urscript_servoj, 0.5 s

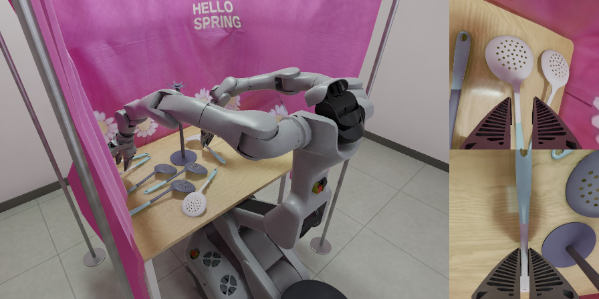R joints 0 -20 -99 -61 -35 37 52, 664 -41 52, 33 8 -94, 0 100 9, 14. L joints -19 27 151 -49 120 -15 37, 740 391 75, 38 9 -92, 88 26 40, 43. Camera -391 696 897, 63 -53 -57, -64 -77 0
servoj([0.0007, -0.3509, -1.7299, -1.0682, -0.6088, 0.6514, 0.9036]) # right
rq_move(226) # right
servoj([-0.3311, 0.4655, 2.6374, -0.8593, 2.0898, -0.2682, 0.6429]) # left
rq_move(164) # left

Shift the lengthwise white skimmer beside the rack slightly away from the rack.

servoj([-0.0194, -0.3453, -1.7426, -1.0530, -0.6338, 0.6439, 0.8792]) # right
rq_move(255) # right
rq_move(162) # left
